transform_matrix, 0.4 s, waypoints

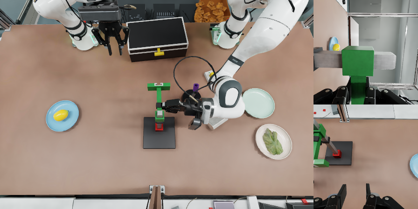R 418 -153 433, 49 0 -87, 1 -100 0, 39. L 602 20 297, -6 -100 -1, 0 -1 100, 25. Camera 820 19 943, -33 -1 -94, 0 100 -1
right matrix: 0.872 0.007 0.490 0.418 0.008 -1.000 0.002 -0.153 0.490 0.002 -0.872 0.433; gripper: 0.039
left matrix: 0.998 -0.001 -0.060 0.602 -0.060 -0.012 -0.998 0.020 0.001 1.000 -0.012 0.297; gripper: 0.025

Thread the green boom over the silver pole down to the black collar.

left matrix: 0.998 -0.002 -0.056 0.603 -0.056 -0.007 -0.998 0.018 0.002 1.000 -0.007 0.272; gripper: 0.000
